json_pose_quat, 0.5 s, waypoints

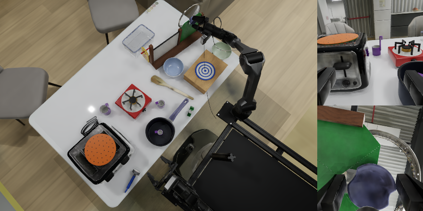R 539 -493 197, 99 16 -4, 0 18 98, 59. L 186 284 177, 100 -2 -4, -2 -99 -12, 87. Camera 216 227 1154, 16 -19 -97, -77 -64 0
{"right": {"position": [0.539, -0.493, 0.197], "rotation": [0.495, 0.414, 0.589, 0.487], "gripper": 0.059}, "left": {"position": [0.186, 0.284, 0.177], "rotation": [0.037, -0.719, 0.050, -0.692], "gripper": 0.087}}

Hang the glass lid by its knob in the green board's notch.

{"right": {"position": [0.539, -0.491, 0.174], "rotation": [0.490, 0.415, 0.591, 0.488], "gripper": 0.018}}
